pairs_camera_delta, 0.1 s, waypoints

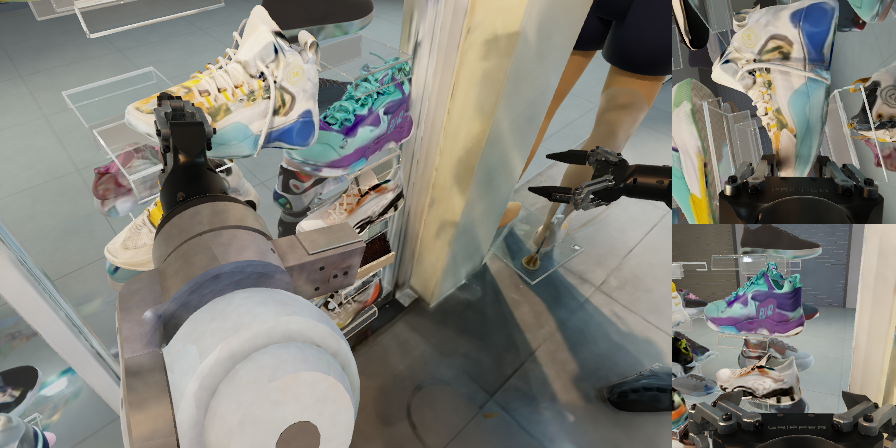R 324 -85 664, -80 -18 58, 56 -58 59, 103. L -162 -102 396, -43 -62 66, -19 77 60, 39. Camera 1159, 0 -71 -71

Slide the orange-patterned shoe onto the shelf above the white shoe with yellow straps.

L: position x=-28 y=-25 z=+25 rotation rx=+0.7 ry=+1.8 rz=-1.9 grip=-39
